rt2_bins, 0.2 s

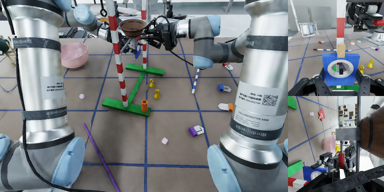R 548 26 249, 27 93 -26, 7 24 97, 14. L 626 45 140, -26 -90 -34, -96 28 0, 72. Camera -133 -7 579, 68 2 -73, 2 -100 -2

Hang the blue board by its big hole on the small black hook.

0 128 128 128 128 128 128 255 128 128 128 128 128 128 1
